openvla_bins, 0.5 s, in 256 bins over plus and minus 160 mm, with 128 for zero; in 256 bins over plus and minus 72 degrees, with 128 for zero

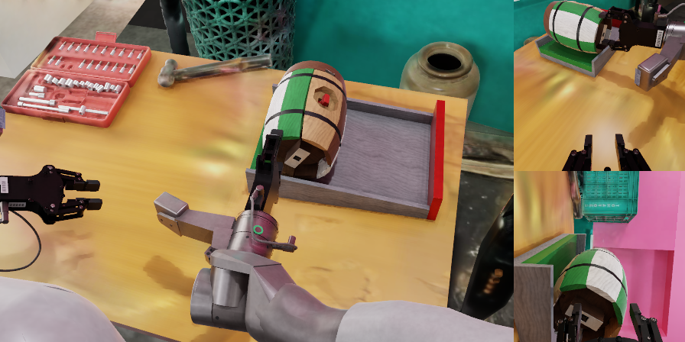R 30 -27 787, 24 -69 68, -4 -71 -71, 60. L -243 35 760, 88 5 47, 29 73 -61, 28. Camera 725, -8 -62 -78

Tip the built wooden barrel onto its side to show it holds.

123 135 104 128 128 128 214 128 128 128 128 128 128 98
